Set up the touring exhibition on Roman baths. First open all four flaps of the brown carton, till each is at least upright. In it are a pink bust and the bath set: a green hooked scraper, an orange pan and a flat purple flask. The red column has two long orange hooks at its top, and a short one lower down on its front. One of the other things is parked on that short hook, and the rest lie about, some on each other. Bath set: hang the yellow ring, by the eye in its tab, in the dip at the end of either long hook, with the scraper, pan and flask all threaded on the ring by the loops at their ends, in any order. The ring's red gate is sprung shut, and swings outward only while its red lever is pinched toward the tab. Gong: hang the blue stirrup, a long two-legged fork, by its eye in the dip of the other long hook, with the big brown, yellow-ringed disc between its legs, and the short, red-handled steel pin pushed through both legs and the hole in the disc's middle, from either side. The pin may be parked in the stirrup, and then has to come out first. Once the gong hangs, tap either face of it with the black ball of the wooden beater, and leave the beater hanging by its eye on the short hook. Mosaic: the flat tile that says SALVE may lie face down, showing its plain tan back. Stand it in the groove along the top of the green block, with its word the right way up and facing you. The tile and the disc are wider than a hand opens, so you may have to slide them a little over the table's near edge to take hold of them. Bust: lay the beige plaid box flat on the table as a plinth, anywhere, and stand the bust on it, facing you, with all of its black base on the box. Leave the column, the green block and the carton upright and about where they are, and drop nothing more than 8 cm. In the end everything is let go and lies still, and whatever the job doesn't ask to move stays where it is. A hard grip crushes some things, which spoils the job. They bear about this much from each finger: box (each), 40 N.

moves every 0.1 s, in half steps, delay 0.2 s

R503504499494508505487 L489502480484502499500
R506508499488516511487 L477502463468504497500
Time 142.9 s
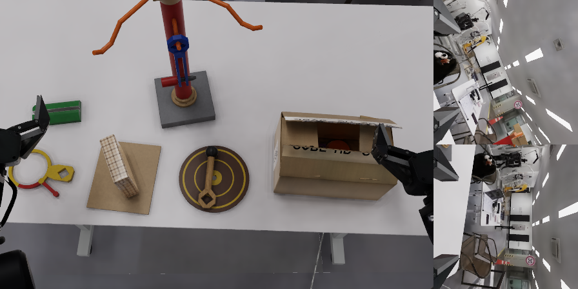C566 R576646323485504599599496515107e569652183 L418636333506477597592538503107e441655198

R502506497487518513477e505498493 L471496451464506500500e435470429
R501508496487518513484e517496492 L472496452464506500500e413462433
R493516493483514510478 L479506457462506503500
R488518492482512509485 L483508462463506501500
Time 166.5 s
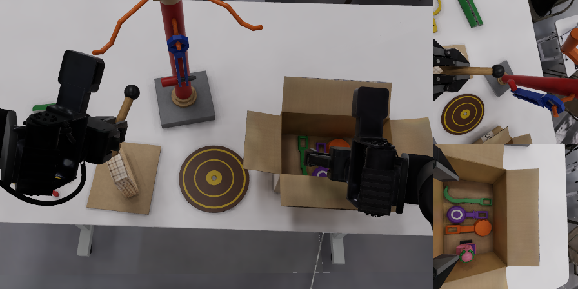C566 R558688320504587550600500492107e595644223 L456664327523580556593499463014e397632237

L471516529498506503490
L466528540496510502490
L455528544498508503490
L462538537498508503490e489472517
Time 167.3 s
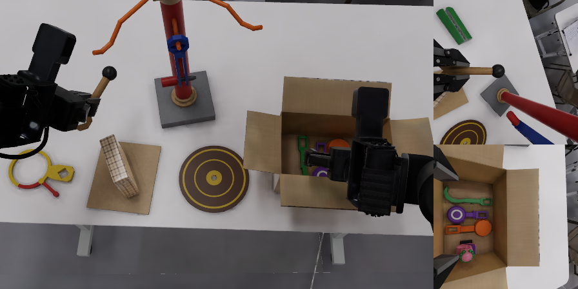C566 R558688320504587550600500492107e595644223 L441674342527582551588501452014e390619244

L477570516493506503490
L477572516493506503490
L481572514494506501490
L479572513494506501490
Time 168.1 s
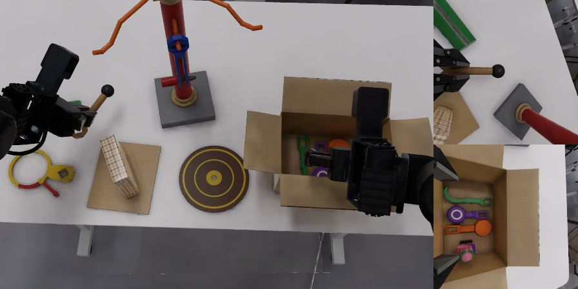C566 R558688320504587550600500492107e595644223 L432699349529585543583500444014e396622250

L492540504
L496520502
L498518499499502502490
L500520500
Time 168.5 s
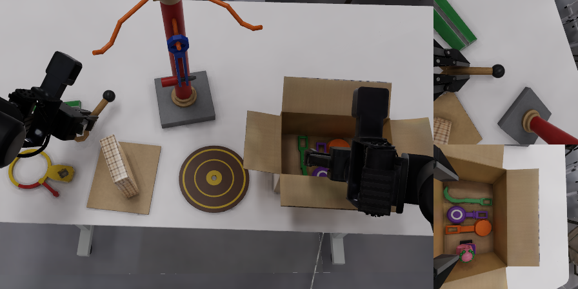C566 R558688320504587550600500492107e595644223 L431706350529586542583500444014e399624252

L499522497
L498518499
L498518499
L501518498
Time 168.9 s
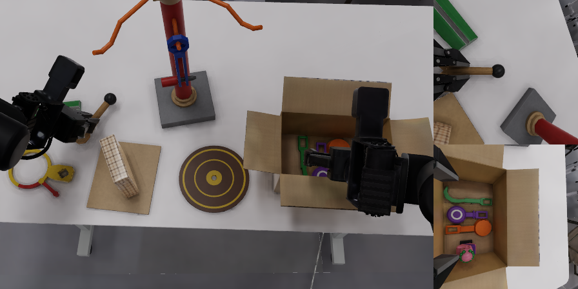C566 R558688320504587550600500492107e595644223 L431710350529586542582501443014e400625252

L501518498
L501514498
L499508497
L499504497
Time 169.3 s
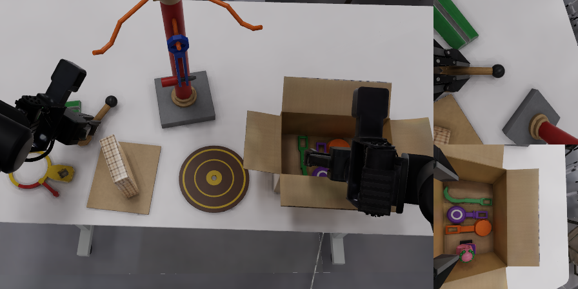C566 R558688320504587550600500492107e595644223 L431712351529586542582500443014e402626253

L499504497
L499504497
L499504497
L499504497
L499504497
L499504497
L499502497
L499502497
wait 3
L499502497498500499523
L499502497498500499523
L500500500500500500519
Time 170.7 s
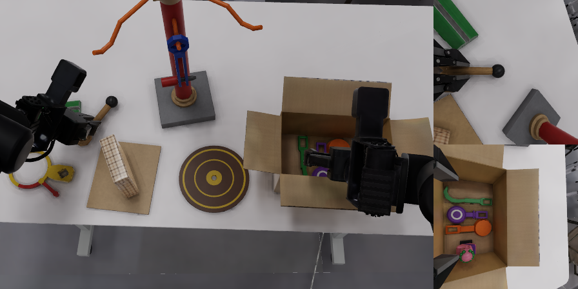C566 R558688320504587550600500492107e595644223 L431713350529586542582500443017e402626253

L502498501500500500505
L503498502
L502498504
L502498504
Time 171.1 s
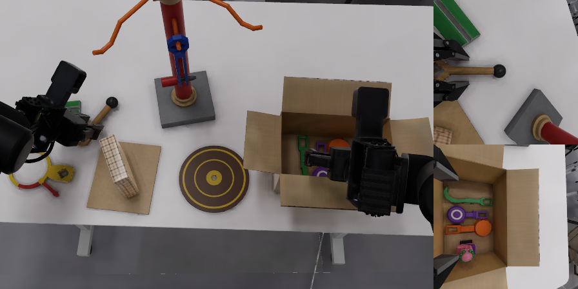C566 R558688320504587550600500492107e595644223 L431713350529586541582500443036e402626253

L492472490
L483446476
L480428476504500498500
L488424475506500495500
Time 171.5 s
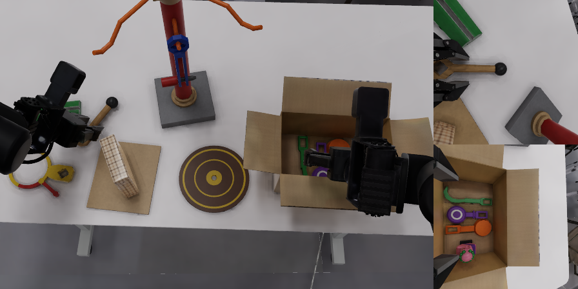C566 R558688320504587550600500492107e595644223 L429709347529587540582499443036e398624250

L508410471510502485500
L521396469514506476500
L533394467514504473506
L538402465514502473506
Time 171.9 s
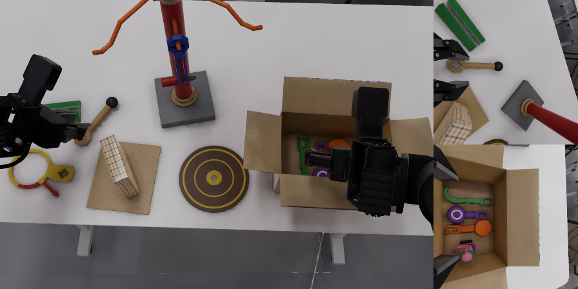C566 R558688320504587550600500492107e595644223 L430694342537582544581495442036e389617242

L559418460508496474508e472474452
L570434454504492476505e482486459
L574460459500490483507
L564484466495488489505
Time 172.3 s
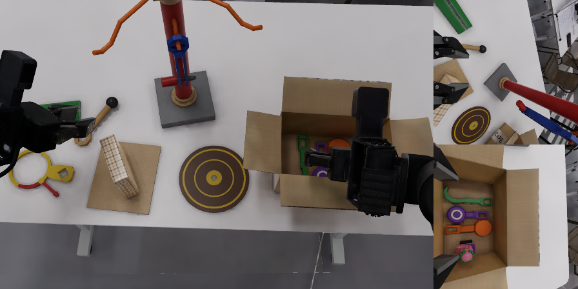C566 R558688320504587550600500492107e595644223 L442674333552568551580481443045e381610232

L567490469494488491500
L541492482499494494500
L542504485497492498500
L553514483493486503500
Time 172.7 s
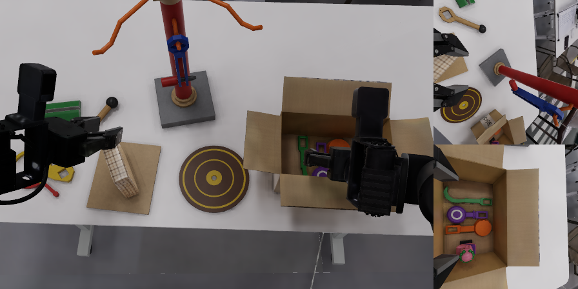C566 R558688320504587550600500492107e595644223 L454672327552567553583475450049e382614229

L571518474490486500500
L546508486494492501500
L543516493495492504506
L550528501494484508506
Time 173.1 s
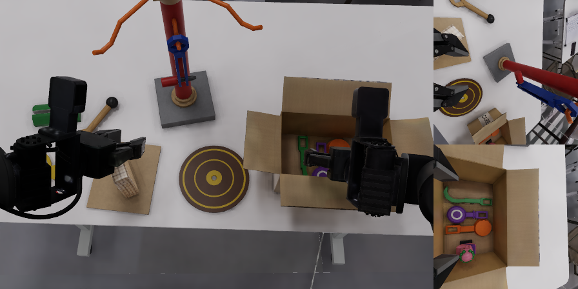C566 R558688320504587550600500492107e595644223 L463676323546571553588474460049e386621230

L565536493493484507500
L542520499495492504500
L538524504495492507500
L541536511497486512500
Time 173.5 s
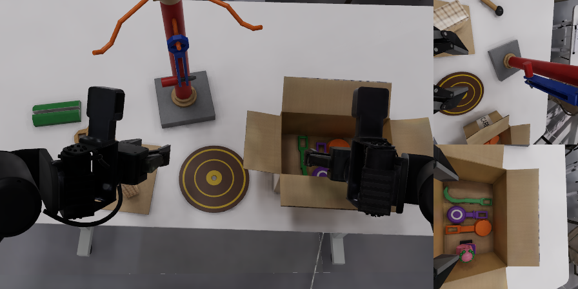C566 R558688320504587550600500492107e595644223 L473682321537576554592477469055e395631233

L560544505493486510500
L537528506495490507500
L536528510497492508500
L540540515495488514500
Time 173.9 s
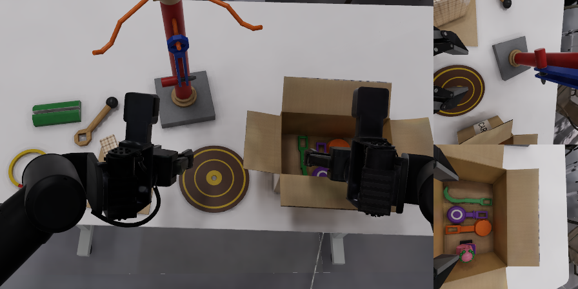C566 R558688320504587550600500492107e595644223 L482690322526581553596483479055e408640237

L554546510494488513500e584538519
L536530510496490509500e563526511
L529526508495492507506
L524524511497492508506
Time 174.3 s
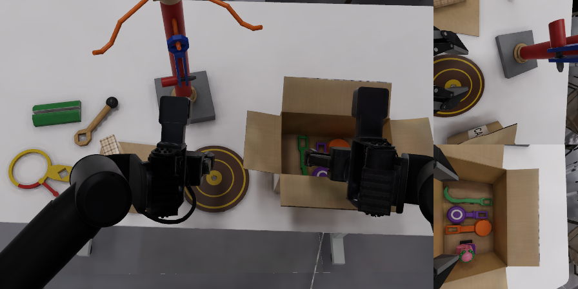C566 R558688320504587550600500492107e595644223 L490697324515584552599491486055e419646240

L526522508498492506500
L520516509498494506500
L514514507499496504500
L512510508499496504500
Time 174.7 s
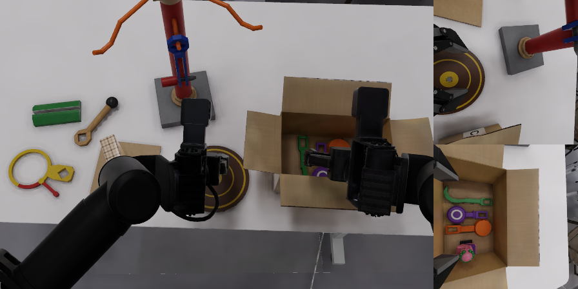C566 R558688320504587550600500492107e595644223 L495702325508586550600495492060e428648242

L508510506
L510506507501496503500
L507508507
L511508505499496502500
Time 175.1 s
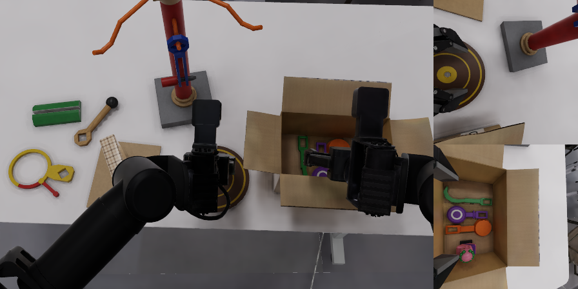C566 R558688320504587550600500492107e595644223 L497705325505587550600498494060e432649243

L505504506
L503498507e498494513
L498498506e492494512
L497498505
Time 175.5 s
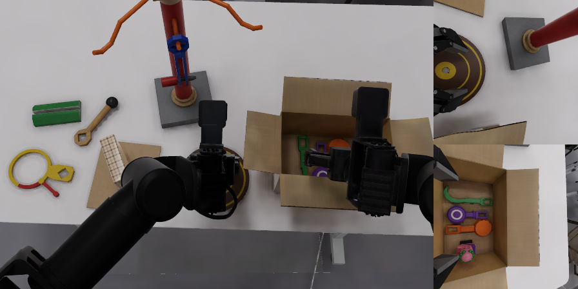C566 R558688320504587550600500492107e595644223 L499707325503587549600499496060e435649244

L498498503
L497498505
L498498503
hold
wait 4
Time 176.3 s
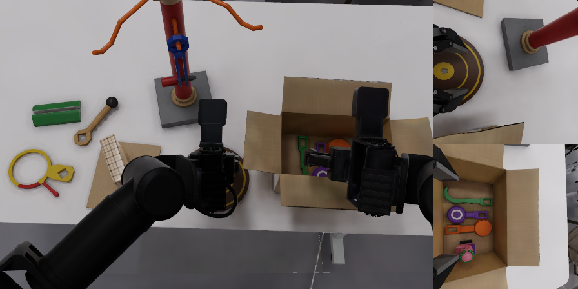C566 R558688320504587550600500492107e595644223 L499706326503587550600499496060e434648246

L501510527
L502518554501500503500
L504518568
L507518568
L502522547
L501524527
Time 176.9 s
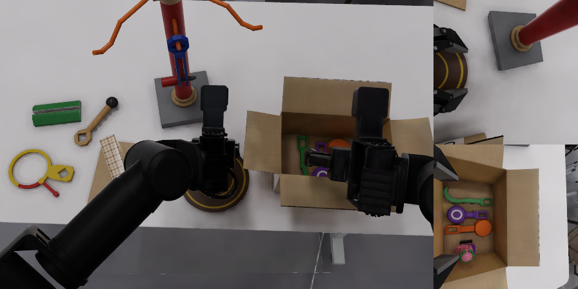C566 R558688320504587550600500492107e595644223 L499710336502587550600500496060e438646251

L501522496
L500514478e485502494
L500508461e474506485
L500504454
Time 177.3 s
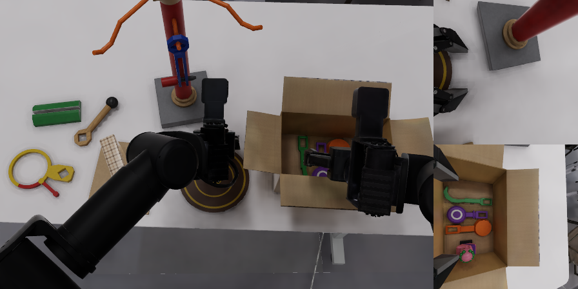C566 R558688320504587550600500492107e595644223 L499714340502587550600500497060e440644254

L503504449
L502504448
L501504450
L502504451
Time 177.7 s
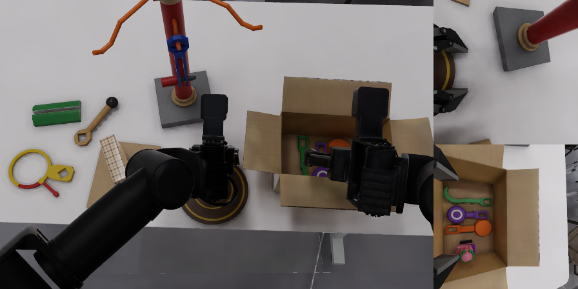C566 R558688320504587550600500492107e595644223 L499714332501587550600501497060e436646250

L502502458
L502502465
L502494482
L503486492
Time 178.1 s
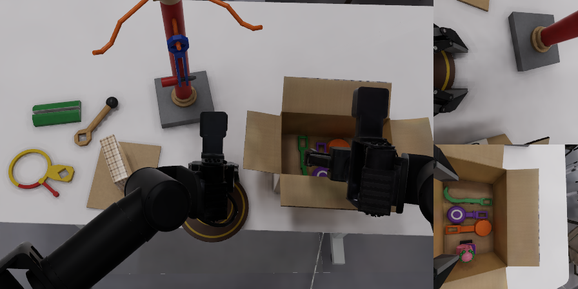C566 R558688320504587550600500492107e595644223 L499714324501587550600500496060e433648245

L502462497
L501442498
L502458501
L503484502
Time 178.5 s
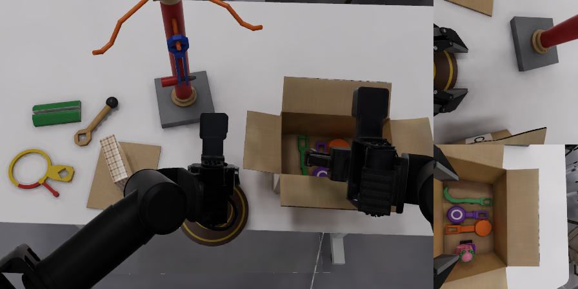C566 R558688320504587550600500492107e595644223 L499709322501587549600501496060e432648244

hold
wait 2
R481494506503500499493 L488478482501500496500
R461488515507498500493 L474458468500498490500
R449482518512496501494 L464450464501498488500
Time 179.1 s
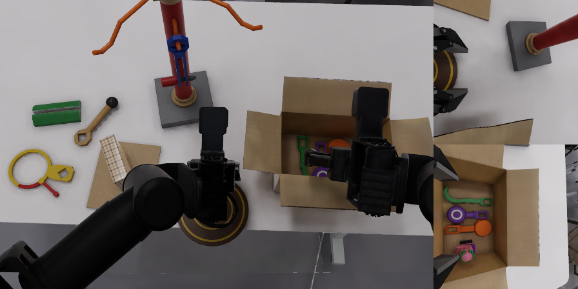C566 R558688320504586550600500492105e594644224 L498704321503587550600499496060e429648243

R469486513507498500500 L480468476501498491500
R468488512506496502493 L480468476501498491496
R462484517512496501493 L472458466500498490500
R449480518513496502495 L464450464501498488500
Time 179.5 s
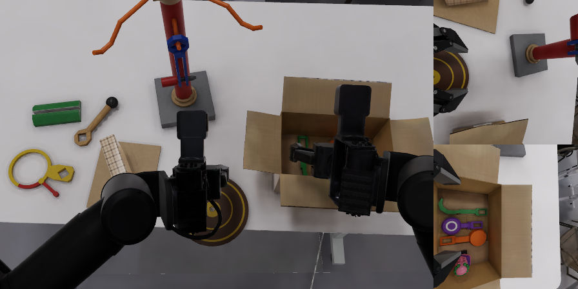C566 R551686323503584555600500494099e591645225 L493697315508586550600493497060e421647238

R466486511506496502500 L480468476500498493500
R468486512507496500492 L477468477500498493500
R462482517512496501492 L470456470501500488500
R447478517513494502494 L461450469503500488500
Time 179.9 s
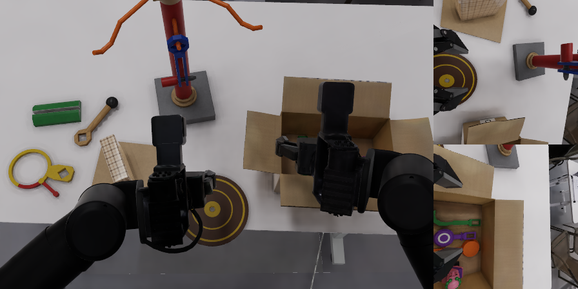C566 R543683326502580560600501496092e588646226 L488689309513586550599486499057e412645232

R452476521513494502492 L458450469505500489494e446472456
R449474521513494502493 L455450470507502490494e444464454
R452474521513494499495 L454452471506502492500
R449474518514492500492 L451454476509504494500
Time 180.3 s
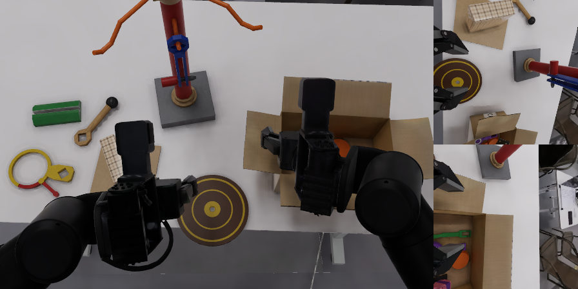C566 R534679329499574567600502499082e585647228 L480679303520583552598478498054e402639225

R452474518514492500493 L449456479513506495500
R451476515513492502495 L444458479513506495500
R445470516516492501492 L442460485516510499494
R443470517516492501493e494492523 L437462493519514501494
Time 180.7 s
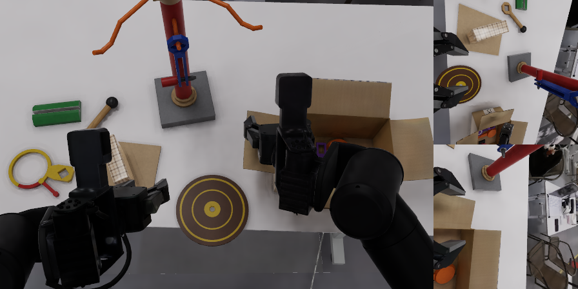C566 R524673333495566575600502505073e582647231 L469668298527577558596472492052e387624215

R452476513512492501500e500490524 L450474495514510500500
R454476514513492499493 L453486502515512503500
R445470516517490500494 L453486512519516504500
R453476509513492502495 L460492512514510505500
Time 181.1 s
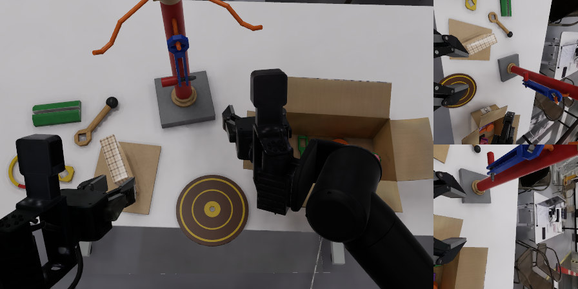C566 R514668337491558581600502510065e580646234 L460661298534568565594474478046e378609207

R457476510514492500492 L466498521514510507495
R448468516517490500493e495488525 L470500533520516509495
R456474511513492499500e498486525 L476502525514512507500
R460474512513492499493 L479506524513512506500
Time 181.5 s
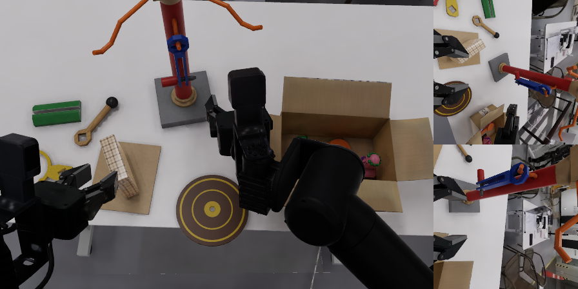C566 R505663339486550586599501515057e577645237 L454659302538562569592481467043e378606201

R458474512514490500494 L480506533516514508500
R457474510514490500500 L480510533514512507500
R478486507508496498500 L490506518508508503500
R481488506507496500493 L491506513505506503495
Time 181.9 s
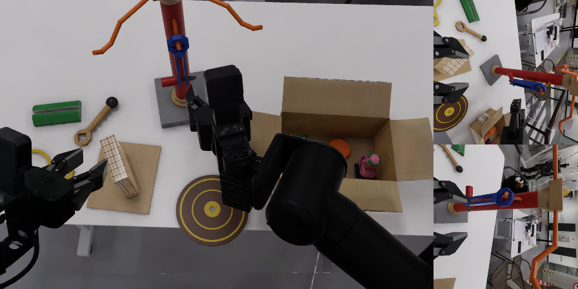C566 R496657341480541589598499522050e576643241 L450660308542556572589490456042e377605201

R480484508507496500493e505486521 L492504516508508506495
R479486505507496500495e506484523 L492504516509506504500
R487488508508496498500 L494504513506504502500
R489494505506496499500 L493504510503504502500
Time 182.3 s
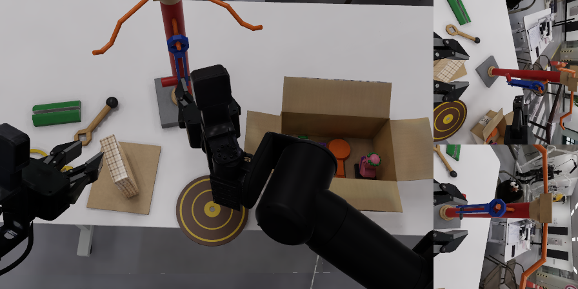C566 R491654342477536591597499525043e575642243 L448661311544553573587495451037e377604203

R489492505 L495502511505506503500
R489490505504498501500 L495502511505506503500
R487490505506498499500 L493504510503504502500
R491496503e506486516 L494502508503502502500
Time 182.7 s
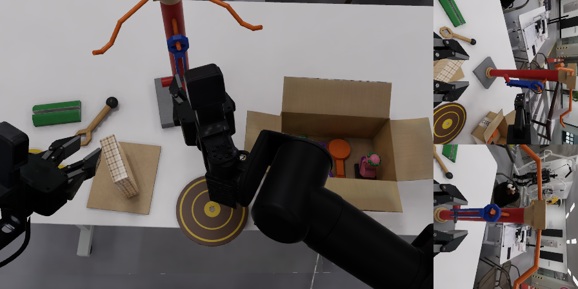C566 R489653343476533591596498527043e575641245 L447661314545551573585499448037e377604205

R496496502e509488516 L498502503
R502496504
R503500502
hold
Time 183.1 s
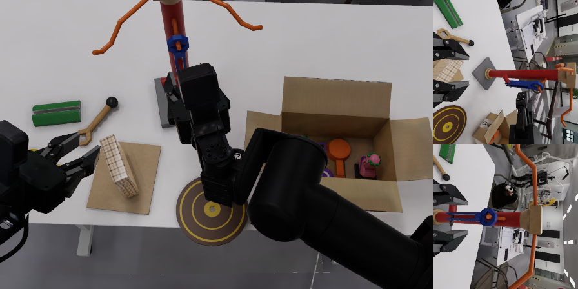C566 R487651343475531592596497527043e575639247 L446661315546550573585500447037e377604205

hold
R493506524501494503500
R487512547498492506500
R489510548499496504500
R488506543
R490508536
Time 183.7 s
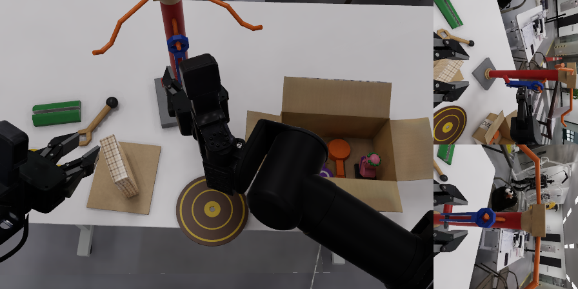C566 R485653348471531590595500531043e573638249 L446661315546550573585501447037e377604206

R491508535e486480524
R495504521500498500460e496484519
R497498508501498498460
R500498500500500500471
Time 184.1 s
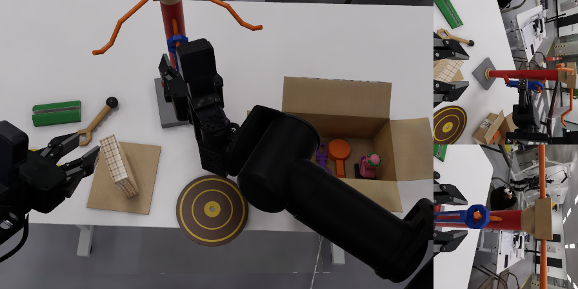C566 R483655355470531590595501531036e570636253 L446661315546550573585501447037e377604206

R500500500500500500482
R500500500500500500482
R500500500500500500482
R501492498
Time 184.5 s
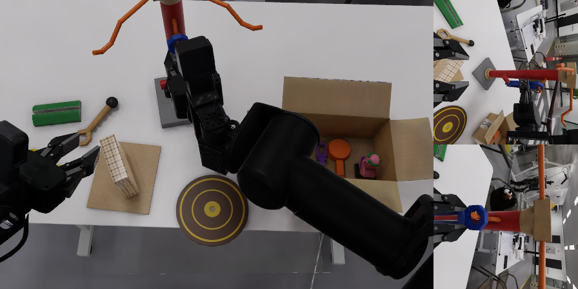C566 R483655356469531590595501532019e570635254 L446661315546550573585501447037e377604206

R501484498
R503482488
R506484480
R505490475e522496500
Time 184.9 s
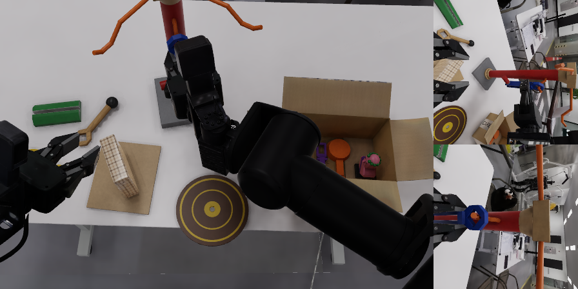C566 R483654355470531590595500532019e571635254 L446661315546550573585501447037e377604206

R504490473e522494503
R504484473
R505486472
R502492479
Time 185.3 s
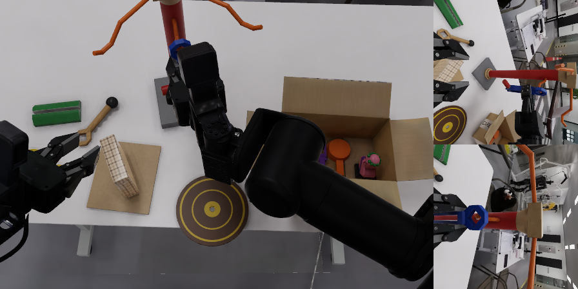C566 R485652350470531590595500532019e574635253 L446661315546550573585501447037e377604206

R501500481
R502500479
R502500479
R501500484
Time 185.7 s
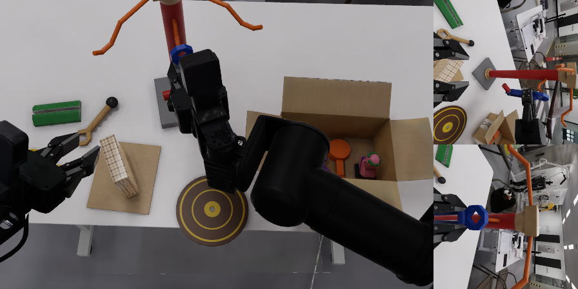C566 R485650346470531590595500532019e577635252 L446661315546550573585501447037e377604206

R501500484e511494502
R502500482e512494503
R500496486
R498496492
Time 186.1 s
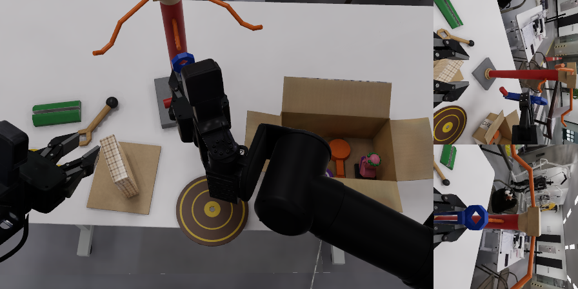C566 R486651343470531590595500532019e579635251 L446661315546550573585501447037e377604206

R498498496
hold
hold
R534474489500488500490
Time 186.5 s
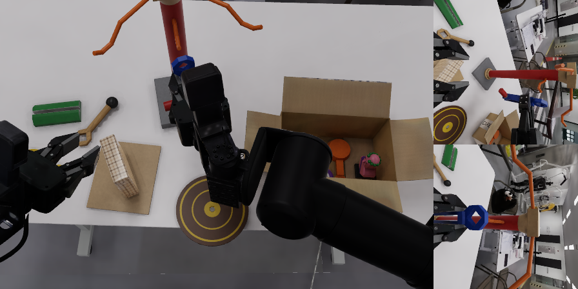C566 R486650341469531590595500532019e582634251 L446661315546550573585501447037e377604206

R567450480500474500490
R588436488503472499490
R581438488504470501490
R574452487503468499490
R573462492503470499490
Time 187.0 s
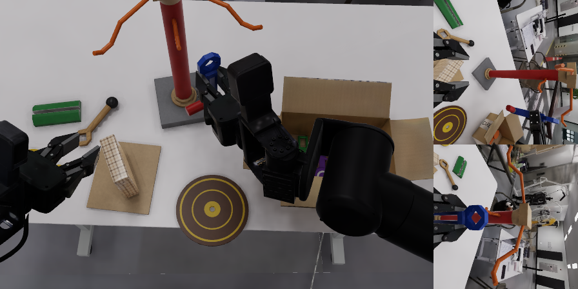C566 R498643337453532582587501549019e598627248 L446661315546550573585501447037e377604206

R547476498503484499490e544476474
R545482504503482499490e533480477
R546486497501470503490
R549490509501486498490
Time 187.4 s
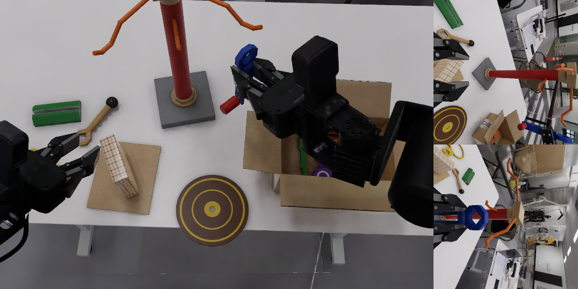C566 R509636335438531572576501565019e613619242 L446661315546550573585501447037e377604206

R536492518501486498490
R528492516502476501490
R540496527503484499490
R527498524501488498490
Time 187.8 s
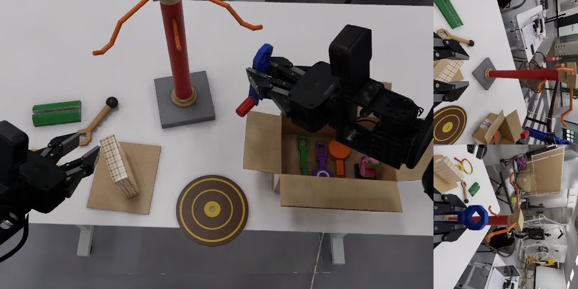C566 R516635335426531560563502577019e617614240 L446661315546550573585501447037e377604206

R517498521500488500490
R514498519502490501490
R510498517502492501490
R509500516500492500490
